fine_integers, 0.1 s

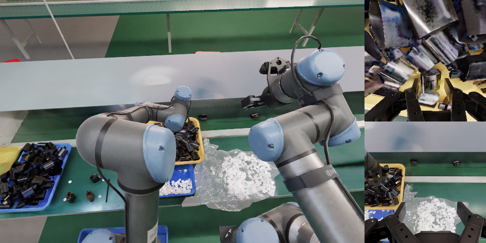R 372 -304 413, 49 2 -87, 3 -100 -1, 87. L 565 10 50, 10 20 -97, -46 88 13, 48. Camera -89 -11 908, 64 -3 -77, -6 -100 -1
37245,-30420,41265,-30222,-433,-7913,8745,56545,1001,4951,-7016,29024,2606,4818

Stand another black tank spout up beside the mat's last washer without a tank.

37247,-30423,41270,-30223,-433,-7915,8760,56479,986,4651,-6996,29039,2624,4843
